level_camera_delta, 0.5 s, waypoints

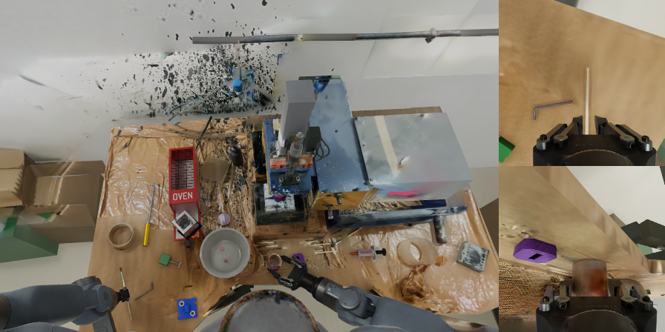R 88 1158 244, -72 47 51, -57 0 -82, 52. L -400 1152 134, -7 98 17, -93 0 -37, 18. Camera 1187, 0 88 47, 100 -1 0

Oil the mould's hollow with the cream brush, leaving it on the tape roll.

R500500500500500500458 L502526499500499500499
